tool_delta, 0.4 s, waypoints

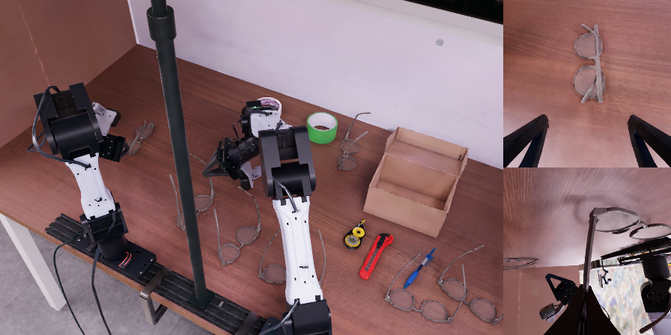R -115 931 884, -79 60 -7, 0 -12 -99, 3. L -382 952 1008, 26 71 65, 93 -1 -36, 76. Camera 1021, 0 72 70, 100 0 0

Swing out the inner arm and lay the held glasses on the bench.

R506501503500500501539 L502499498500500500500
